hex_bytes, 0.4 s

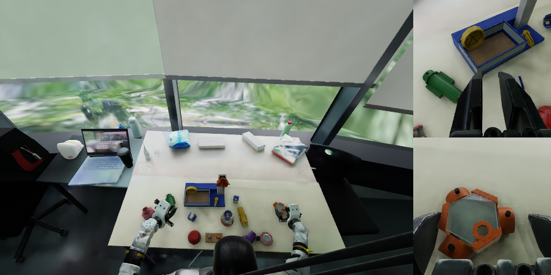R 425 1000 428, -7 50 86, 100 0 9, 81. L -147 857 373, 48 49 73, 84 0 -55, 13. Camera 1016, 0 71 70, 100 0 0

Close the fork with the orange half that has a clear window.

7FF8057FD7FD8017F3AC6800800800800800800D73
